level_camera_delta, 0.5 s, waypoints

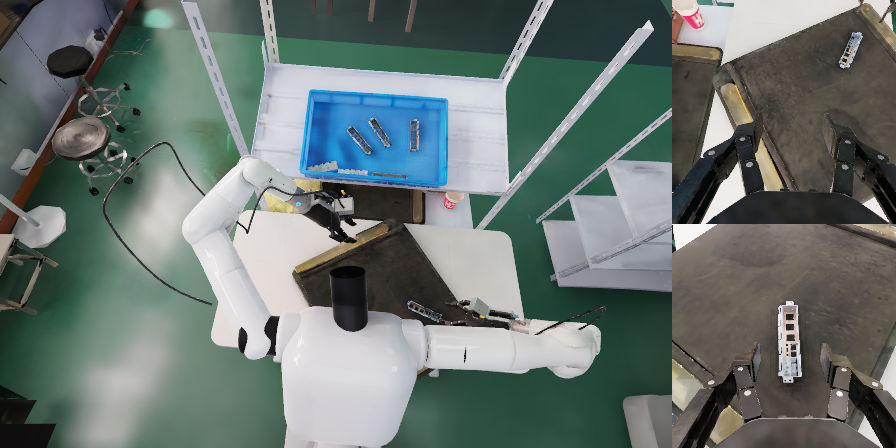R 421 1285 341, -70 63 34, 45 3 89, 60. L 86 1097 561, 66 75 -3, -3 -2 -100, 60. Camera 1423, 2 88 48, 100 -2 0

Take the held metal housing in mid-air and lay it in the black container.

done
